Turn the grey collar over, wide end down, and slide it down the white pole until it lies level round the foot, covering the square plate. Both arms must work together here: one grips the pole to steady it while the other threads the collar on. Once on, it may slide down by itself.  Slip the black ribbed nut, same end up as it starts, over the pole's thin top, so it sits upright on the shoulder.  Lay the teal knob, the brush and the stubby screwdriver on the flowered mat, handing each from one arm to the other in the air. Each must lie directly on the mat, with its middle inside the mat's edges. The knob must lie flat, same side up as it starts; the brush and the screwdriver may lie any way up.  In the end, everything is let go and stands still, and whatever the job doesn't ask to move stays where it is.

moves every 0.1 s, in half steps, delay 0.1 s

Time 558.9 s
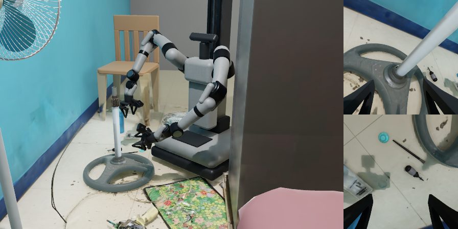C520 R434693761500600500440500420069e475573799 L453696672413533535512445582060e556618645

L565540614537498478500e520534504
L527516543515496489500e510514502
L506506500
L502502493
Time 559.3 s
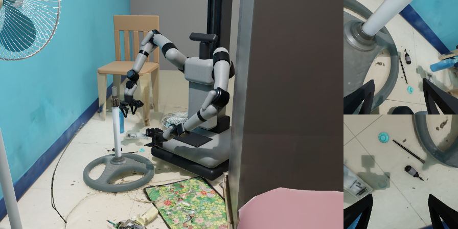C520 R434693761500600500440500420069e475573799 L463704692417536543503427568060e559625646

hold
hold
hold
hold
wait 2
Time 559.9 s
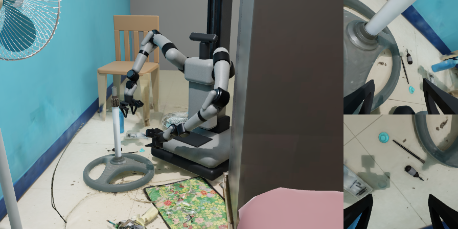C520 R434693761500600500440500420069e475574799 L464705692417537542502427569060e560625646

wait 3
R497508500501496499500e493506498
R494524503501490499500e481516493
R496550504504482499500e464532487
R500580506504474496500e450552483
R514606506502468493500e444572483
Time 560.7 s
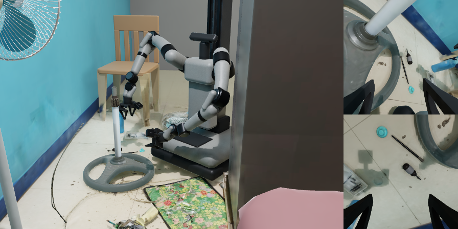C520 R431698761498600502447500415069e471577797 L464704692417537542502427568060e560625646

R525622510500466492500e447588486
R543632512501466489500e454600490
R557636516498468486500e465606497
R570630521497470484500e477606502
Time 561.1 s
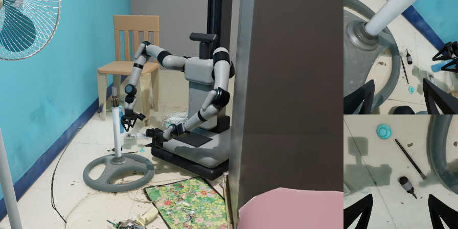C520 R434720762500600502470501405069e462593795 L464704692417537542502427568060e560625646

R575618527497476484500e490598507
R571598525496482487500e498584510
R562576527498488489500e505564512
R547548525499492490500e505540509
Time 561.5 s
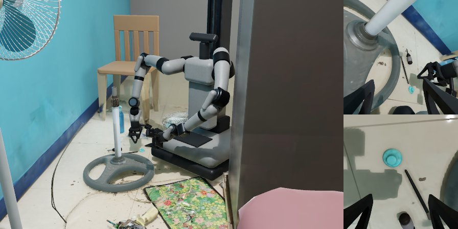C520 R445741766507600499486500401069e460610796 L464704692417537542502427568060e560625646

R525522515500498494500e503518506
R507508507
hold
R505502503
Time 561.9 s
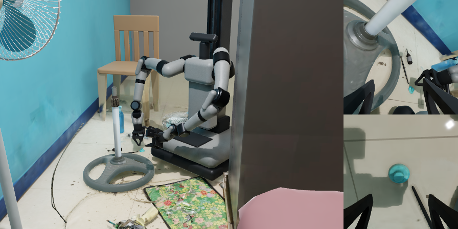C520 R449745768510600499488500401069e460614796 L464704692417537542502427568060e560625646

R503502503
R503502503
R503502503
R503502503
R504502502
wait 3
R501504501500500500493
R501508501500500500493
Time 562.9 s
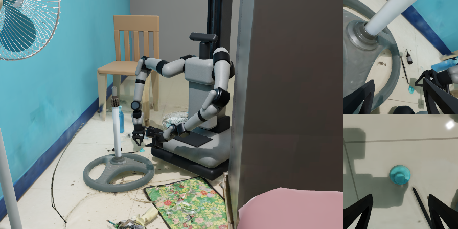C520 R449745768510600499488500401068e461615797 L464704692417537542502427568060e560625646

R503510500
R503512500
R501512501
R503512503
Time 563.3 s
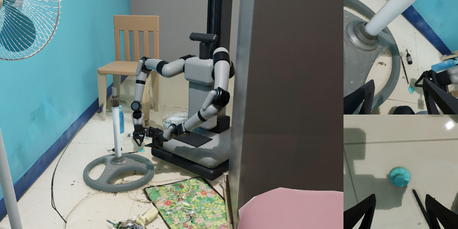C520 R450746768510599499488500401062e461616797 L464704692417537542502427568060e560625646

R501512501
R503512503
R503512503
R503512503
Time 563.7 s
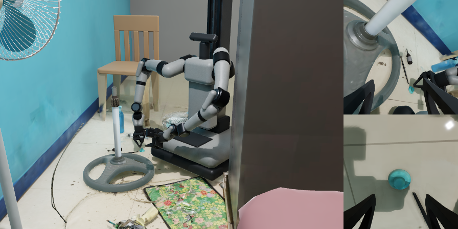C520 R450748768510599498488499401062e461618797 L464704692417537542502427568060e560625646

R501514501
R501512501
R503512503
R503512503
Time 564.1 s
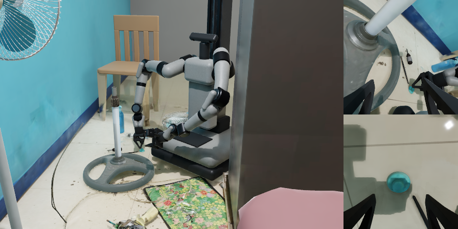C520 R450750768510599498488499401062e462620797 L464704692417537542502427568060e560625646

R503512503
R503512503
R501512504
R503512503
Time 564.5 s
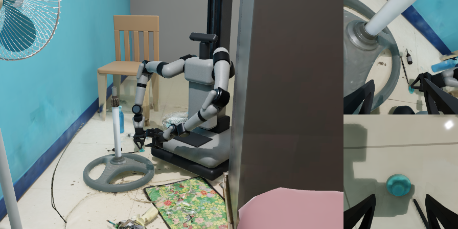C520 R451752768509600498488499401062e462621797 L464704692417537542502427568060e560625646

R504512502
R505514503
R503514506
R504512504
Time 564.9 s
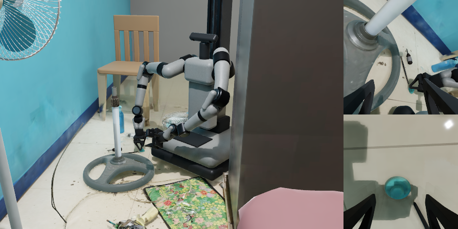C520 R451754767509600497487498401062e463624797 L464704692417537542502427568060e560625646

R504512504
R504512504
R504512504
R504510504
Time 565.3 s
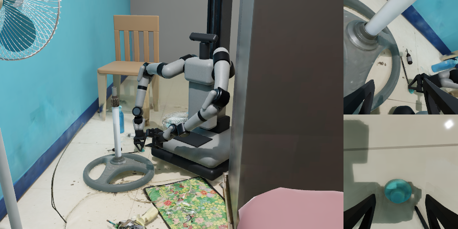C520 R451756767509600497487499401062e463626798 L464704692417537542502427568060e560625646

R503510503
R503512506
R504512504
R504512504
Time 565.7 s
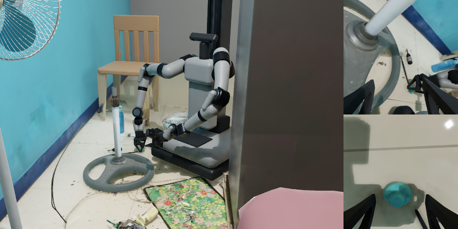C520 R451757767509600497487498401062e464627798 L464704692417537542502427568060e560625646

R504510504
R501506504
R503504506
R500500500500500500500
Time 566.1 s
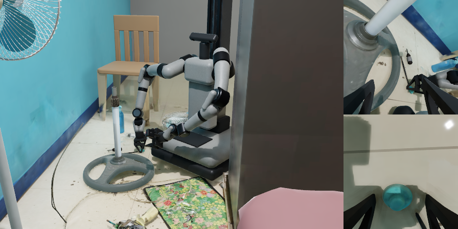C520 R451758767509600497488498401062e464628798 L464704692417537542502427568060e560625646

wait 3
R504504504500500500460
R508506506500500500460
R507506505500500500460
R507506496500500500465
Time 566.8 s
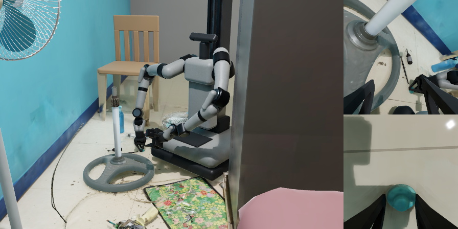C520 R451758769509600498488499401036e464628798 L464704692417537542502427568060e560625646

R511482485495504497465
R511458471490506495465
R514436441479512492490
R501430421472518493490
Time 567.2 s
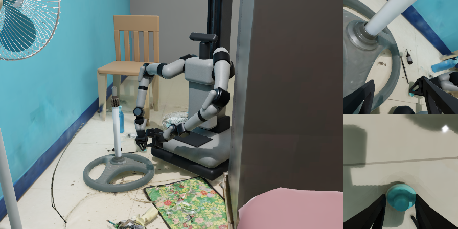C520 R455754765513599493484495401036e463625798 L464704692417537542502427568060e560625646

R501430402468520494490
R508434401469520493490
R505436401469520493490
R498434399471520494490
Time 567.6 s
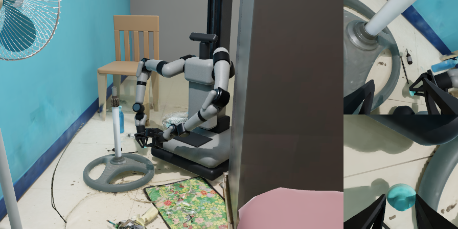C520 R457741746516594470470475408036e461617797 L464704692417537542502427568060e560625646

R493434399472518496490
R494432398473516497490
R490432399475516499490
R491432398476516497490
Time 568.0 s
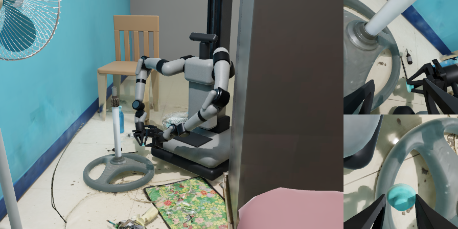C520 R456728726514586451459460418036e460614796 L464704692417537542502427568060e560625646

R487432399476516497490
R489430395475516499490
R492430392473516497490
R493428391473516497490
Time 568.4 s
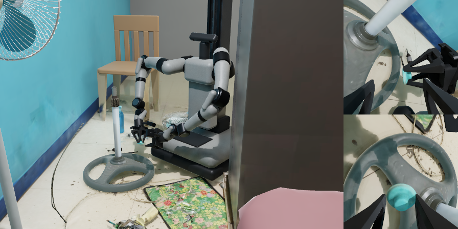C520 R455716707510577437449449430036e459613795 L464704692417537542502427568060e560625646

R495454432483510499490
R500480473492504500490
R497498497
hold
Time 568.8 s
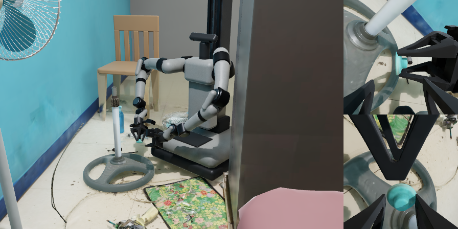C520 R455708695507570429445443439036e459616794 L464704692417537542502427568060e560625646

hold
hold
L482506510500500500475
L469510517500500500475
L461510519501500501486
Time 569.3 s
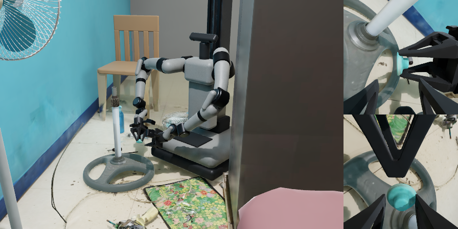C520 R455708695507569428445443439036e459616794 L462705692417537541502428569042e559625646

L478506520
L484508512
L484510509
L480510507
